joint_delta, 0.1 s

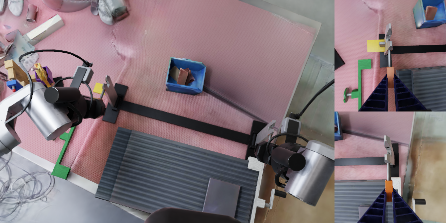R joints -87 -91 86 -133 -71 57 -10, 355 -249 190, 38 5 -92, -14 -98 -12, 13. L joints -43 81 -36 -114 73 63 51, 435 270 189, 43 -18 -88, -15 -98 12, 12. Camera 137 17 1105, 31 4 -95, 13 -99 0

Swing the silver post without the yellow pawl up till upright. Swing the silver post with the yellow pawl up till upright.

R501494500486506501509487 L510512504485502494493488
